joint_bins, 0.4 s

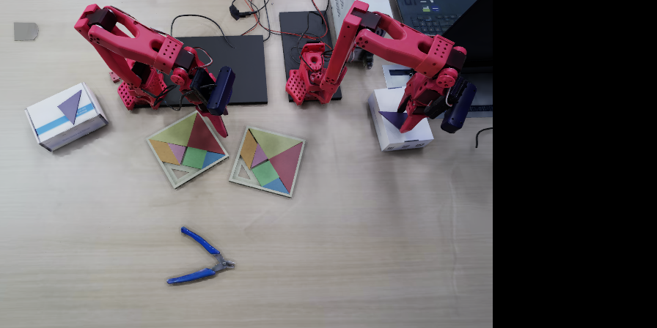R joints -71 -24 50 41 -68, 72 -5 45, 14 37 -92, -99 1 -15, 53. L joints -58 -3 7 86 -62, 102 348 80, -3 -1 -100, -99 11 3, 38. Camera 388 24 622, -34 2 -94, 4 100 1

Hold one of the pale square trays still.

128 131 126 125 128 119 175 142 109 134 149 75
